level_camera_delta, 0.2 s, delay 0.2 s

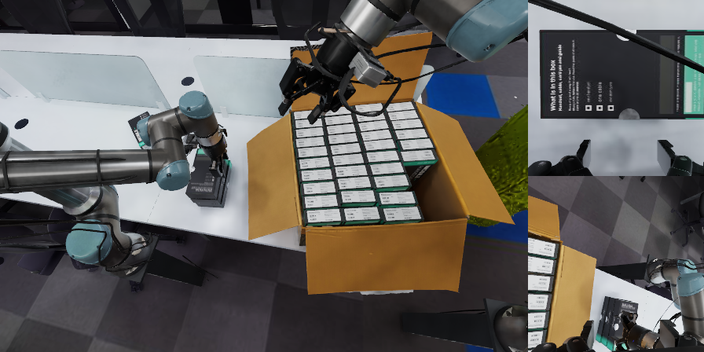R 31 378 351, -55 82 -16, -81 -57 -14, 71. L -218 733 456, 0 100 0, 8 0 100, 72. Camera 879, -8 87 49, 100 10 0

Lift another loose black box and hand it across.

R492496498501496501501 L500500500500500500501
